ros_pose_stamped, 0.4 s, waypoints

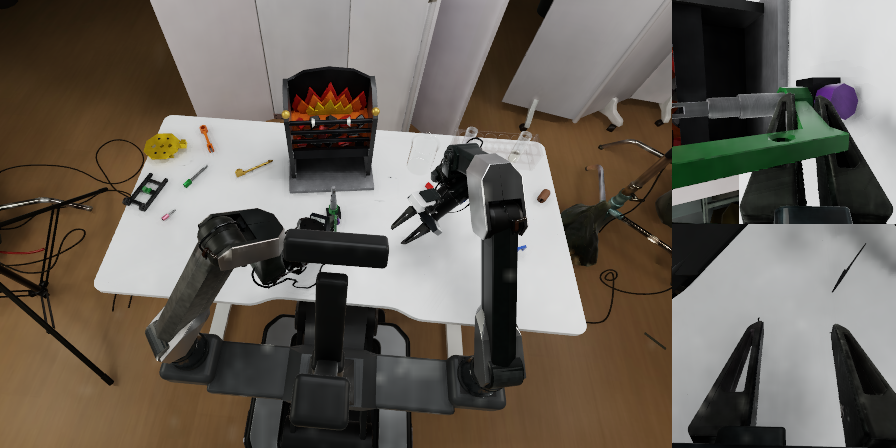R 291 -141 99, -45 71 -55, 84 54 1, 40. L 333 24 57, 83 -40 -40, -46 -7 -89, 13. Camera -163 -15 902, 50 3 -87, 8 -100 1
right_pose: {position: {x: 0.2909, y: -0.1408, z: 0.0992}, orientation: {x: -0.418, y: -0.774, z: -0.232, w: 0.416}}
right_gripper: {position: 0.0402}
left_pose: {position: {x: 0.3329, y: 0.0238, z: 0.0569}, orientation: {x: -0.532, y: 0.644, z: -0.500, w: 0.229}}
left_gripper: {position: 0.0127}

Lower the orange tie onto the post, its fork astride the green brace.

right_pose: {position: {x: 0.2909, y: -0.1409, z: 0.0995}, orientation: {x: -0.418, y: -0.774, z: -0.232, w: 0.415}}
right_gripper: {position: 0.0409}
left_pose: {position: {x: 0.3127, y: 0.0428, z: 0.0722}, orientation: {x: -0.550, y: 0.630, z: -0.500, w: 0.225}}
left_gripper: {position: 0.0261}
